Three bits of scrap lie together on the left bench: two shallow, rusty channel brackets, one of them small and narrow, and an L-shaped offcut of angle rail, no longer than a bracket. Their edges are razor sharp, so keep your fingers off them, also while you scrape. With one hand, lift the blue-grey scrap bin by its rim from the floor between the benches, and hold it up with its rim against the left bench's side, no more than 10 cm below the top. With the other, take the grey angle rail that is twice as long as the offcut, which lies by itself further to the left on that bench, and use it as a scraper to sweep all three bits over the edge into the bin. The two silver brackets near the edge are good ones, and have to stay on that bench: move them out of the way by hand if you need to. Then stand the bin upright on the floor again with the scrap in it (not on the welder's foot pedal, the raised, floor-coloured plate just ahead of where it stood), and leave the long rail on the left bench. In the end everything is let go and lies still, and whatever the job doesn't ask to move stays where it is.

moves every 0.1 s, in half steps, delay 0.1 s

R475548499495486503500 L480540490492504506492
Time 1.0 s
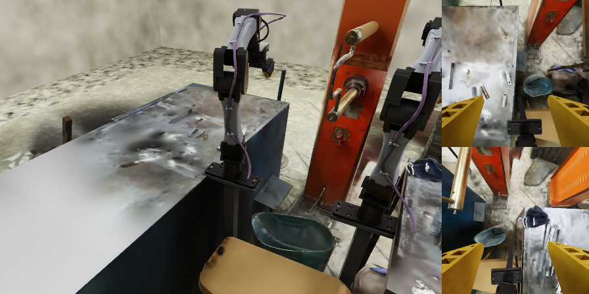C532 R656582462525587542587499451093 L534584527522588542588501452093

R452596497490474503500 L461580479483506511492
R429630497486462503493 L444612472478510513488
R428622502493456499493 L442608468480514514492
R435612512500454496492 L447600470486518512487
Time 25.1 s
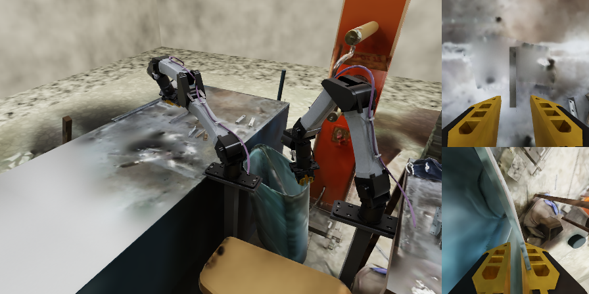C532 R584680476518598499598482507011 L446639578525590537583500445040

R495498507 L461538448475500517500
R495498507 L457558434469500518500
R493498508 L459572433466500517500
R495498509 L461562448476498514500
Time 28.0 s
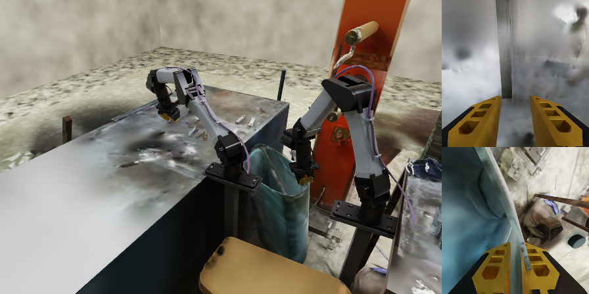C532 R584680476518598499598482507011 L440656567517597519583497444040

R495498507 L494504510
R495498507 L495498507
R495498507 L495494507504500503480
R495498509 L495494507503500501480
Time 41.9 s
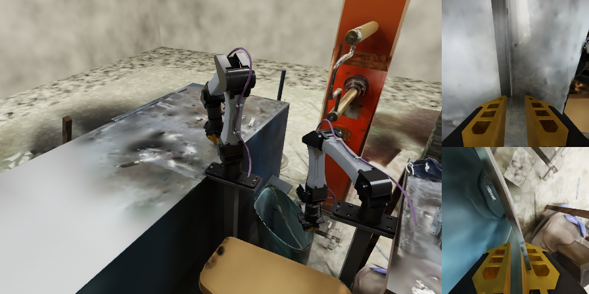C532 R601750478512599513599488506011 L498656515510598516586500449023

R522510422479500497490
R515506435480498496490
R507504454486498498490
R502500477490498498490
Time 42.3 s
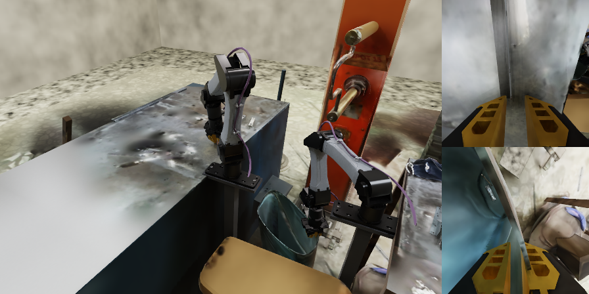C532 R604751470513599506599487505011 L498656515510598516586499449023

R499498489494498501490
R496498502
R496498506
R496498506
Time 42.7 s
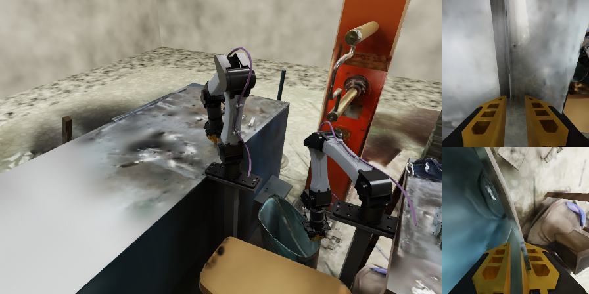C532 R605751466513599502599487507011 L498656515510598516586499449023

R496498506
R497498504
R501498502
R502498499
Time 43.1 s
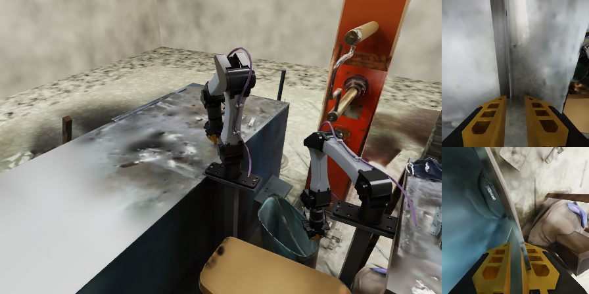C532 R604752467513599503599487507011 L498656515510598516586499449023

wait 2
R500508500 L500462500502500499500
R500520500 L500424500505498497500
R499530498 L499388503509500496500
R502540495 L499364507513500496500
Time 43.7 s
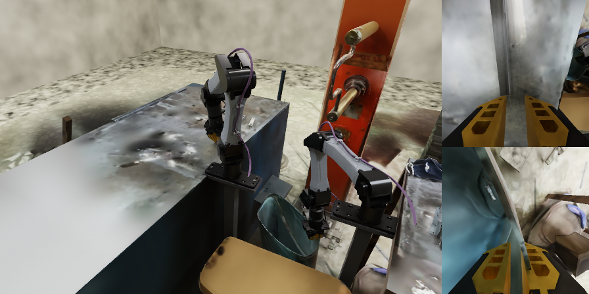C532 R604753469513599504599487507011 L498649516511598519586500448023

R504538485 L503404496506500495500
R506532475 L507450483497500495500
R506524472495502498490 L509482478492500493500
R506518475 L504486485494500496500
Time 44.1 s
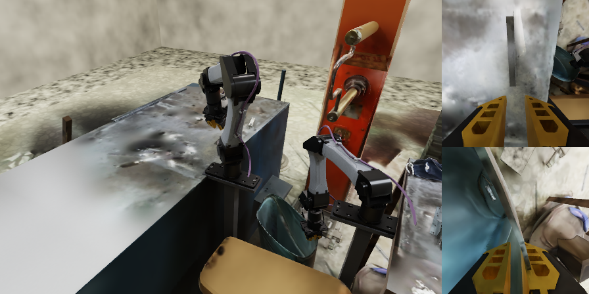C532 R604756470512599504599487507011 L498639517512597522586501448023

R504514480 L501486493
R504512485 L499484498
R503510488499502498540 L498484501
R503510488499502498540 L497488504
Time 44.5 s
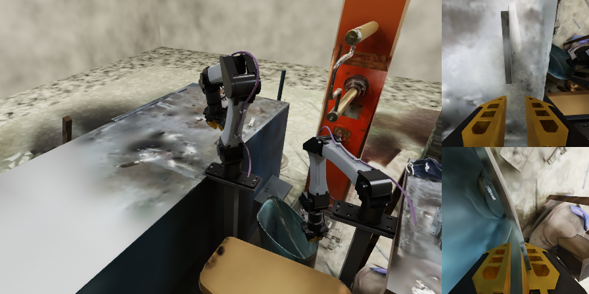C532 R603757470510599505599489507021 L499638516513597520586499448023

R511510481495502494540 L499494503
R524510464489502487526
R529510455486502485520
R526510454487500486507
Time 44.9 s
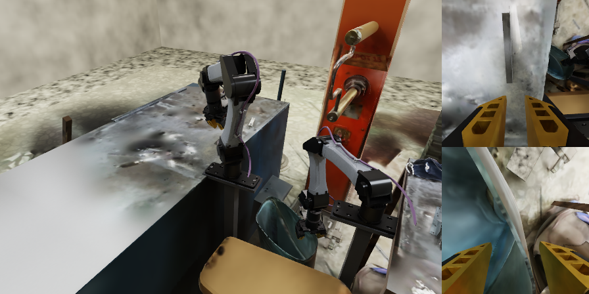C532 R601757474506599509600493506075 L498638516513597520586499448023

R526510454487500486500
R523508460488500488500
R517506472491500491500
R505460482495500494500
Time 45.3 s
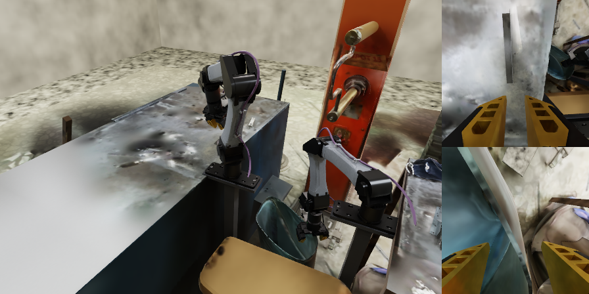C532 R603758469511599505599489506075 L498638516513597521586499448023

R495416489
R485378501512498501500
R472358538529496506500
R463356565551496508500
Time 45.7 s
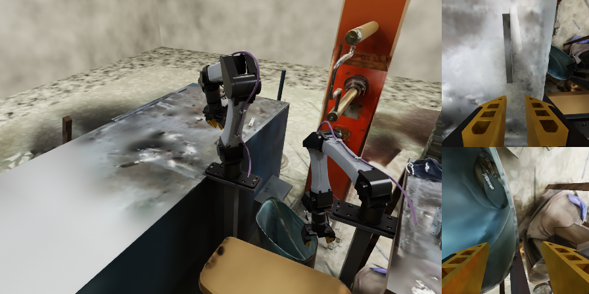C532 R605744459515599498599486507075 L498638516513597521586499448023

R461360570564494509500
R466402568555496508500
R471442572545498509500
R473470580536502509500
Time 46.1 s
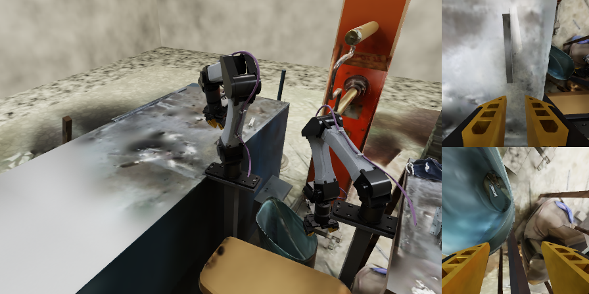C532 R603730458514598513598484509075 L498638516513597521586499448023

R476476574529502510500
R479478562524500508500
R479478557521500507500
R481480552520500508500
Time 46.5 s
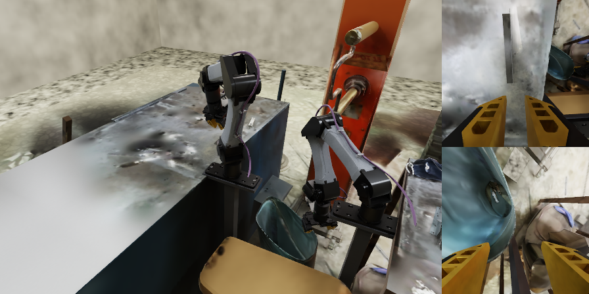C532 R602729462513597518599485507075 L498638516513597521586499448023

R484484541516500505500
R491492522508500503500
R495498504
hold
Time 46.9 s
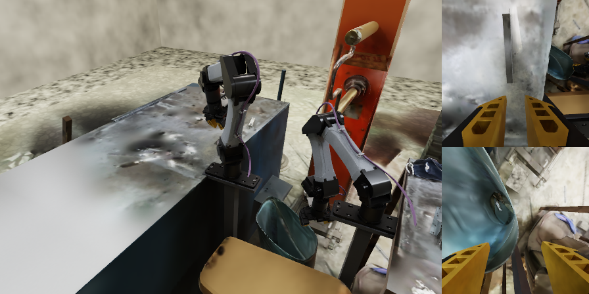C532 R600727468511596526599487505075 L498638516513597521586499448023

hold
hold
hold
hold
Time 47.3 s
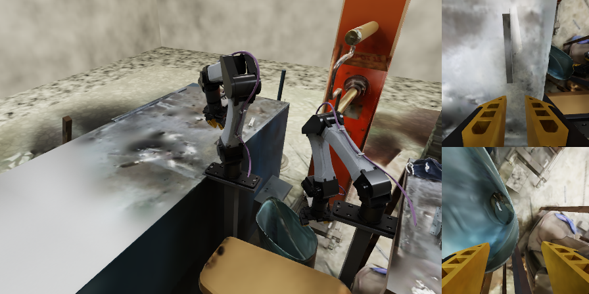C532 R600727468511596526599488506075 L498638516513597521586499448023

hold
hold
hold
hold
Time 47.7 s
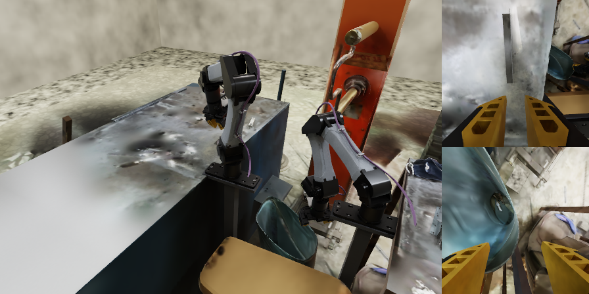C532 R600727468511596526599488506075 L498638516513597521586499448023

hold
hold
hold
hold
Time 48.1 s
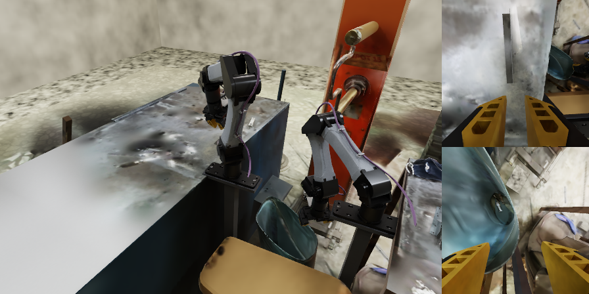C532 R600727468510596526599488506075 L498638516513597521586499448023

done
